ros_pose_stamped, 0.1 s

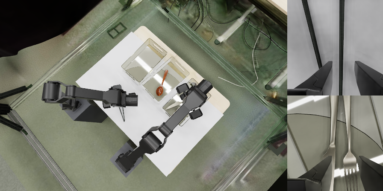R 471 -247 100, 14 -6 -99, -36 -93 0, 26. L 220 33 39, 8 12 -99, 81 -58 0, 22. Camera 207 -166 983, 14 13 -98, 70 -71 0
right_pose: {position: {x: 0.4715, y: -0.2472, z: 0.0999}, orientation: {x: 0.980, y: -0.183, z: 0.075, w: 0.015}}
right_gripper: {position: 0.0260}
left_pose: {position: {x: 0.2195, y: 0.0330, z: 0.0391}, orientation: {x: -0.888, y: -0.455, z: -0.064, w: 0.032}}
left_gripper: {position: 0.0217}

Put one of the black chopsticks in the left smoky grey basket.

right_pose: {position: {x: 0.4346, y: -0.2591, z: 0.1438}, orientation: {x: 0.983, y: -0.119, z: 0.137, w: 0.022}}
right_gripper: {position: 0.0361}
left_pose: {position: {x: 0.2196, y: 0.0328, z: 0.0196}, orientation: {x: -0.887, y: -0.457, z: -0.065, w: 0.033}}
left_gripper: {position: 0.0216}
